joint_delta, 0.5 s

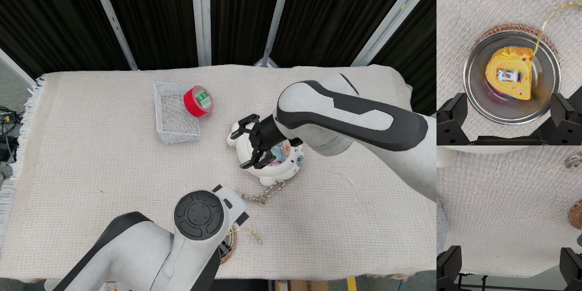R joints -44 35 57 -122 21 131 18, 498 -21 143, -27 67 -70, -93 -37 0, 85. L joints -7 -24 -35 -164 -22 143 -24, 272 39 150, 0 0 -100, -68 -73 0, 72. Camera 224 6 850, 38 4 -93, 9 -100 -1

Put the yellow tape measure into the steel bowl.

done
